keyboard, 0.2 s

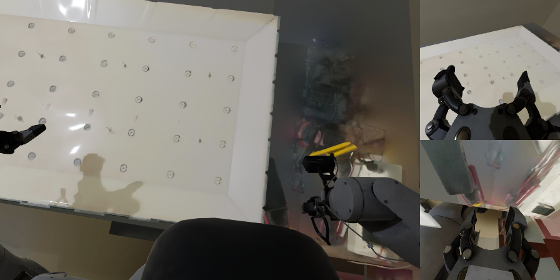R 279 742 23, -2 100 -4, 100 2 3, 67. L -403 545 223, 48 27 83, 87 -2 -50, 121. Camera 879, 0 96 27, 100 0 0

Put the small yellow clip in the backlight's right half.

R> a17 f11 s14 k3 x1
